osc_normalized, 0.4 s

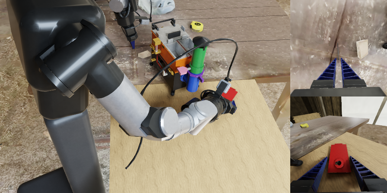R 578 -135 14, 83 43 -36, 44 -90 -7, 76. L 387 365 18, 24 -3 -97, -13 -99 0, 17. Camera -108 -718 895, 32 61 -73, 89 -46 0

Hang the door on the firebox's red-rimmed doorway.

[0.004, 0.003, -0.003, 0.000, 0.000, 0.000, -0.47, -0.001, 0.000, 0.002, 0.000, 0.000, 0.000, 0.69]
